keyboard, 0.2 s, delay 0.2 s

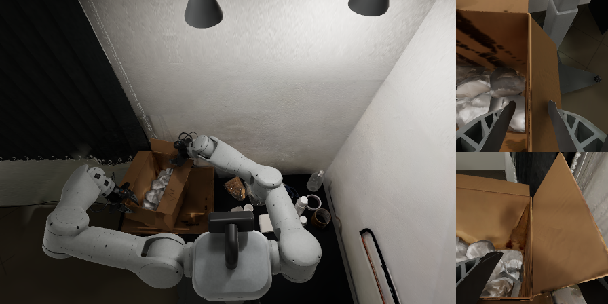R -309 1077 679, -75 61 26, 24 -11 96, 75. L -446 1098 407, 45 88 -16, -24 -5 -97, 41. Camera 1421, -2 84 54, 100 3 0

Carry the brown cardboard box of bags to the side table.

R> x1
